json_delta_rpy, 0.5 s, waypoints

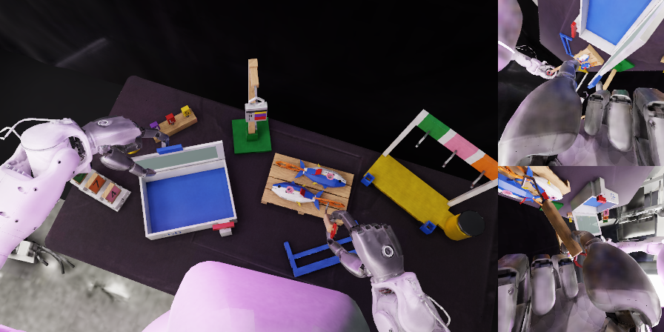R 373 -103 218, 36 65 -67, -89 1 -47, 17, tips -48 -81 193, -46 -107 194, -27 -77 97, -7 -80 91, 11 -88 81. L 406 318 240, -5 -56 -83, 100 -4 -3, 57, tips -55 62 196, -54 129 197, -27 77 97, -6 80 92, 12 87 83. Camera 179 28 1032, 32 10 -94, 28 -96 0

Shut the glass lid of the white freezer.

{"right": {"grip": 0.00, "thumb": {"thumb_x": 0.0, "thumb_y": 0.4, "thumb_z": 0.2}, "index": {"index_x": 0.1, "index_y": 0.3, "index_z": -0.1}}, "left": {"position": {"x": -25.0, "y": -13.0, "z": -3.2}, "rotation": {"roll": 0.4, "pitch": 0.3, "yaw": -0.9}, "grip": 0.62, "thumb": {"thumb_x": 0.1, "thumb_y": 0.3, "thumb_z": 0.0}, "index": {"index_x": 0.3, "index_y": -0.6, "index_z": -0.1}}}
